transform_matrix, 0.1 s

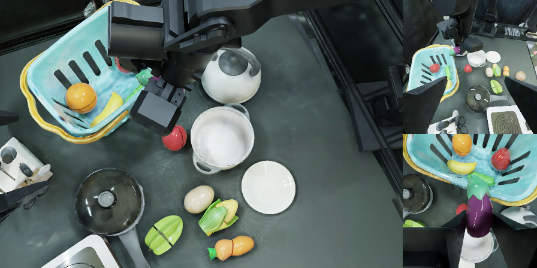R 141 -65 162, 17 23 -96, 71 -70 -4, 30. L 56 124 309, 12 -76 -63, -99 -16 1, 86. Camera -115 -21 707, 29 -11 -95, -36 -93 0
right matrix: 0.683 0.710 0.175 0.141 0.672 -0.703 0.232 -0.065 0.287 -0.041 -0.957 0.162; gripper: 0.030
left matrix: 0.115 -0.986 0.117 0.056 -0.624 -0.163 -0.764 0.124 0.773 0.015 -0.634 0.309; gripper: 0.086

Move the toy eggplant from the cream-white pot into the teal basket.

right matrix: 0.640 0.720 0.267 0.189 0.648 -0.693 0.317 -0.022 0.413 -0.030 -0.910 0.176; gripper: 0.024
